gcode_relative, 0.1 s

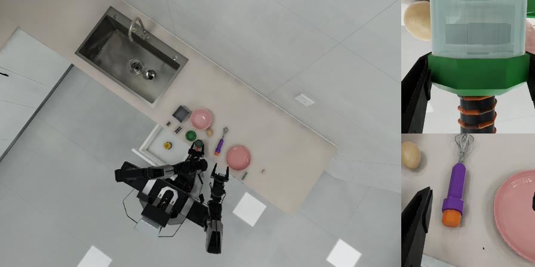R 379 -201 197, 90 22 -38, 24 -97 1, 64. L 429 -10 57, 83 22 -51, -25 97 0, 57. Camera 422 -28 1478, 5 3 -100, 49 -87 0

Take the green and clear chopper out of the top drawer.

T1 G91 G1 X0.0 Y0.0 Z0.0 A0.0 B0.0 C0.0 S64.0
T2 G91 G1 X0.0 Y-0.1 Z-1.2 A0.0 B0.0 C0.0 S15.8
